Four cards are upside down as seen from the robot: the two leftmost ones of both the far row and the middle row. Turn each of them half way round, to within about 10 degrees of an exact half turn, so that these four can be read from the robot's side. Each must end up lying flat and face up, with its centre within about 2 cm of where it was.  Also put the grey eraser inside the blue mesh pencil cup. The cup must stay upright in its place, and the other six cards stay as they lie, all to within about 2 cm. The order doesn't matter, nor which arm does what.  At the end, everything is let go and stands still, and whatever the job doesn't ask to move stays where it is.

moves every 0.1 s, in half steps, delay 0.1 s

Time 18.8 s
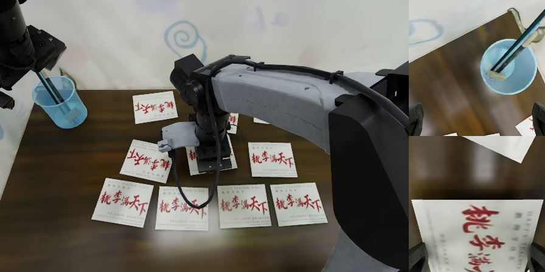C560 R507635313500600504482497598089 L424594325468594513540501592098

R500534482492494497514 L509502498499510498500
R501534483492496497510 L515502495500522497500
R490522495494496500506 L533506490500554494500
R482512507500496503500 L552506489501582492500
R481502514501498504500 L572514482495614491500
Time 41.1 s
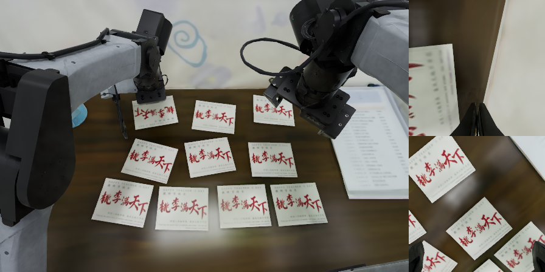C560 R553606320516597517576499435097 L472634358492590543480456587004

L495524497498502507500
L494530490497502508500
L492534488497502508500
L493532485492502507500
L496528483491502505500
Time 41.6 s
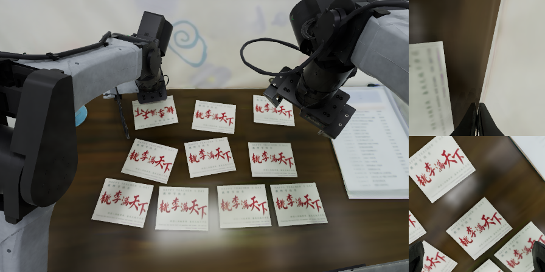C560 R553606320516597517576499435097 L472635359492589546479454586004

L499524477487504503500
L499524469481504503500
L504522465479504503500
L508516467480502499500
L507510478486502499500
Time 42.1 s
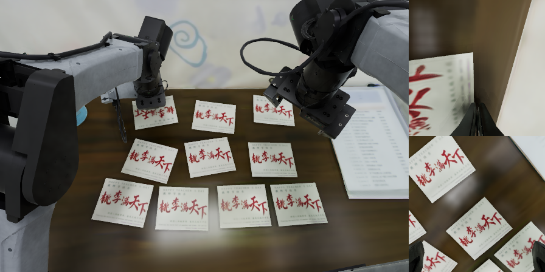C560 R553606320516597517576499435097 L471638354491592537480462590004

L507508483490502498500
L505506490493502498500
L505504493
L507496502499502498500
L509486511502502499500
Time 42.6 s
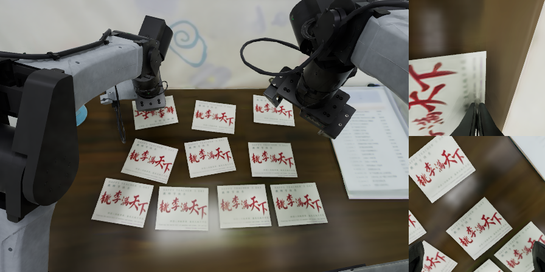C560 R553606320516597517576499435097 L472638352493594533481466592004

L509476513
L508470512
L507474505500500500540
L506480500498500501540
L504490480483500499540
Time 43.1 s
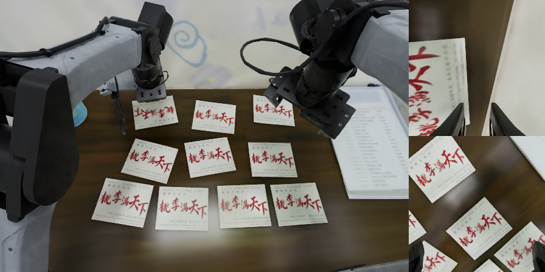C560 R553606320516597517576499435097 L473632355493594535480465591033

L507488468472500495532
L508498448461500492534
L511512430451500489519
L510524436457500490517
L511530451468500491511
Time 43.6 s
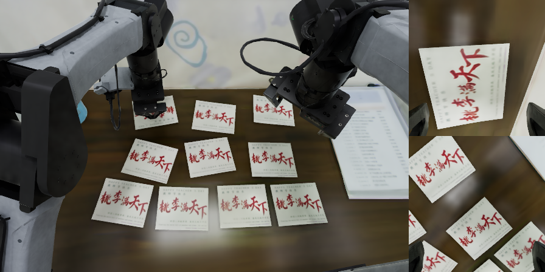C560 R553606320516597517576499435097 L473629343495599509480490598090

L510532472481500493505
L509534486490500495500
L507530499497500497500
L504528502499500498500
L500528494
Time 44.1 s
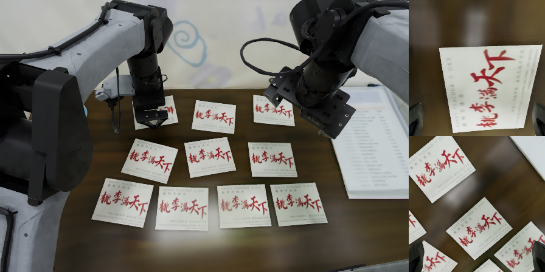C560 R553606320516597517576499435097 L474632340498600502480498598098

L499528487493500501500
L498526486493500501500
L498526486493500501500
L498526486493500501500
L498524486493500501500
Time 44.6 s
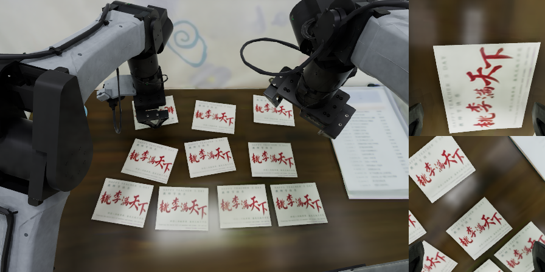C560 R553606320516597517576499435097 L475633341499600502480497598098

L499518490
L500512494
L500506497
hold
hold
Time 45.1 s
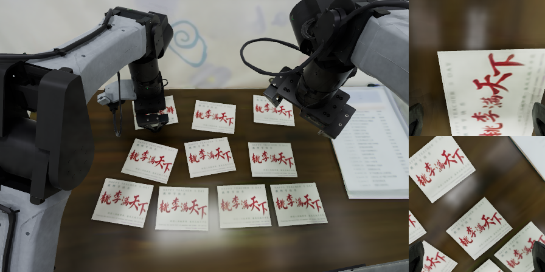C560 R553606320516597517576499435097 L474636340499600500480500598098

hold
L499488498501500502460
L500476497503500500460
L501448502510500499460
L502422506518500500460
L498422523533500501460
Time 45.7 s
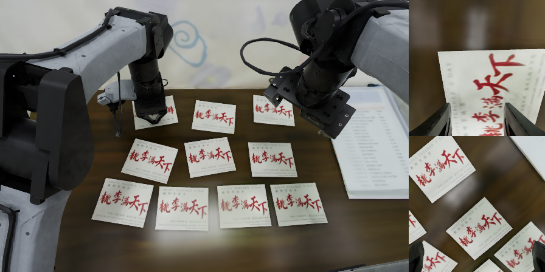C560 R553606320516597517576499435097 L474635339499600500480500598038

L496424541546500505479
L492438555556500510495
L488454556557498517500
L488468550550498518500
L487474546543498519500
